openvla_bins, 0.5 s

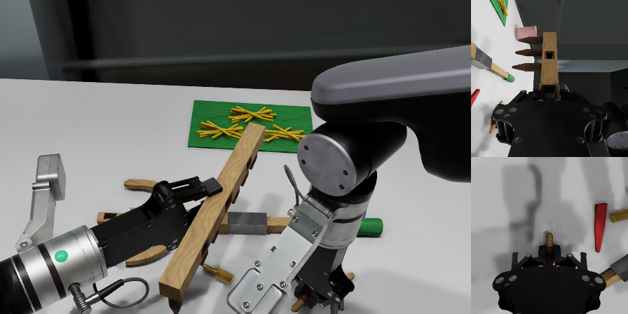R 89 167 615, -6 71 71, -70 -53 47, 12. L -29 45 568, 83 -36 43, 5 -71 -70, 24. Camera 577, 5 -71 -71

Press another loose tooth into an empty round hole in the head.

116 122 113 138 120 194 0 128 128 128 128 128 128 0
